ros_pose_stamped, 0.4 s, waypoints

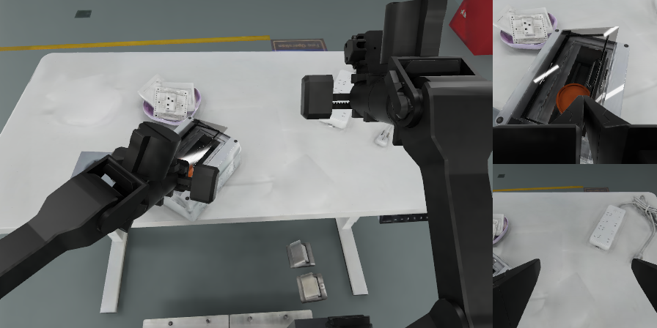R 350 -254 281, 77 -2 -64, -2 -100 1, 86. L 321 46 133, 74 -21 -64, -29 -96 -1, 0. Camera -33 -50 639, 57 -6 -82, -6 -100 3
right_pose: {position: {x: 0.3503, y: -0.2539, z: 0.2809}, orientation: {x: 0.905, y: -0.006, z: 0.426, w: 0.007}}
right_gripper: {position: 0.0860}
left_pose: {position: {x: 0.3210, y: 0.0462, z: 0.1325}, orientation: {x: 0.897, y: -0.133, z: 0.418, w: 0.057}}
left_gripper: {position: 0.0000}

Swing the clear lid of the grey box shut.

right_pose: {position: {x: 0.3505, y: -0.2537, z: 0.2814}, orientation: {x: 0.905, y: -0.005, z: 0.426, w: 0.007}}
left_pose: {position: {x: 0.3190, y: 0.0463, z: 0.1465}, orientation: {x: 0.897, y: -0.130, z: 0.419, w: 0.060}}
